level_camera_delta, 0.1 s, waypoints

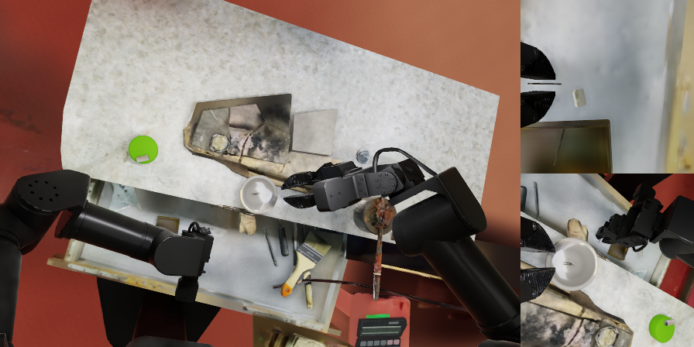R 244 746 -20, -48 87 -12, -24 0 97, 17. L 57 1070 -156, 0 100 0, -97 0 23, 13. Camera 860, 23 97 3, 97 -23 0

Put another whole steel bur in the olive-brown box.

R499500501500500500499 L500501500500499500499
